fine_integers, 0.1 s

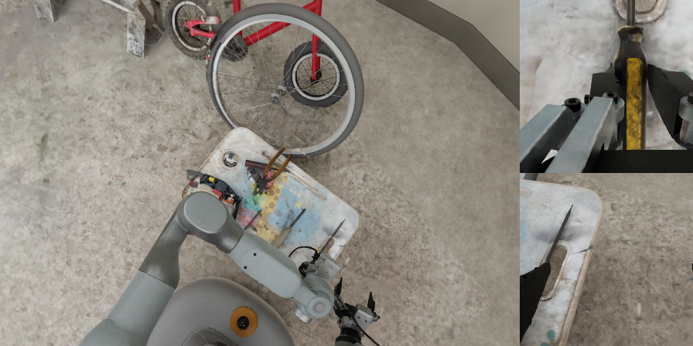R 415 -213 141, 80 11 -59, 13 -99 0, 92. L 391 -94 15, 22 -2 -98, -9 -100 0, 21. Camera 361 103 1080, 19 13 -97, 55 -83 0
41514,-21310,14110,-27406,-1824,-13923,9217,39072,-9405,1520,31058,-1440,3437,2147

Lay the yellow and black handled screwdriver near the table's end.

41513,-21309,14110,-27406,-1824,-13923,9220,39095,-9395,1514,31047,-1448,3459,0
